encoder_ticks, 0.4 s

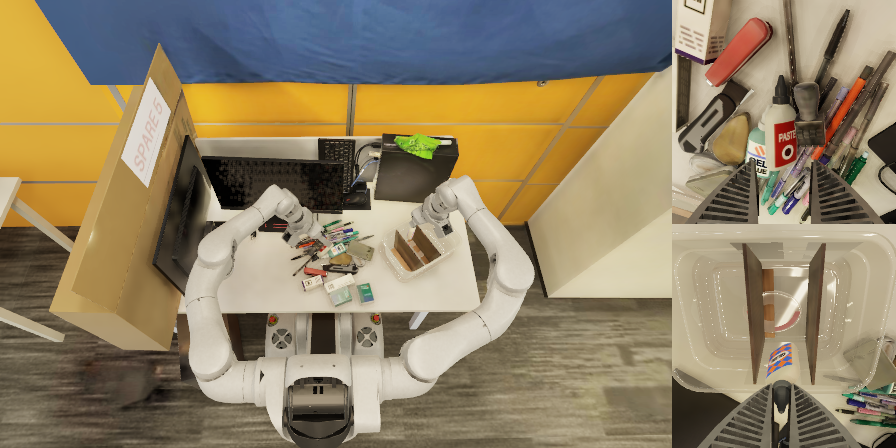R joints 16 -65 -102 -90 -100 69 -14, 586 -347 198, 27 12 -95, -49 87 -3, 14. L joints 4 21 96 -62 103 -57 22, 587 -12 74, 8 -38 -92, 77 61 -19, 52. Camera -130 -25 1473, 49 -2 -87, -3 -100 1
2228,1313,885,1026,908,2830,1891,14,2093,2290,3139,1346,3220,1398,2296,52

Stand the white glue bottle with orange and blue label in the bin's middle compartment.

2204,1325,813,1043,930,2741,1917,10,2110,2260,3147,1387,3232,1416,2308,51
